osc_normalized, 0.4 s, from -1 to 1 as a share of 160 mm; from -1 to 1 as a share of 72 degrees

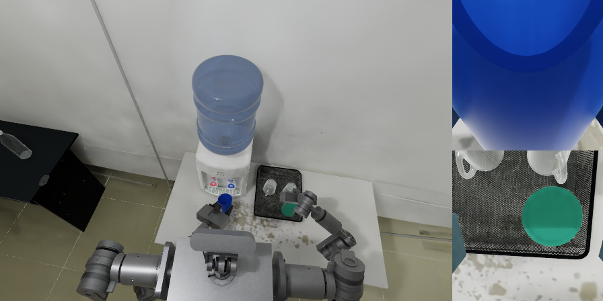R 414 -326 177, 31 3 -95, -5 -100 -5, 82. L 396 19 100, 79 -51 -34, -47 -86 21, 69. Camera -104 -18 1386, 55 3 -83, 7 -100 0

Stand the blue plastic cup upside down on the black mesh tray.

[-0.016, 0.112, 0.082, 0.039, 0.002, 0.001, -0.98, -0.058, 0.015, 0.130, -0.163, 0.083, 0.075, -0.53]
